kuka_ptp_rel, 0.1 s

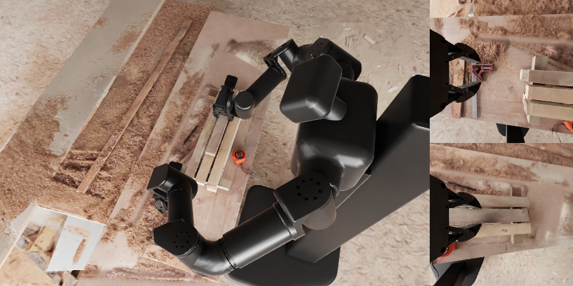R joints -31 -47 71 -108 -123 -63 -86, 359 -306 109, 5 -30 -95, -100 1 -6, 44. L joints -72 41 -101 -100 21 61 -42, 420 200 119, 0 0 -100, -100 -8 0, 58. Camera 145 522 1329, 15 -48 -86, -95 -30 0

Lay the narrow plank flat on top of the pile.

R: PTP_REL {A1 -1.51, A2 -0.24, A3 2.09, A4 -0.22, A5 -1.91, A6 -1.35, A7 1.22}
R: GRIP(0.0)
L: GRIP(58.0)
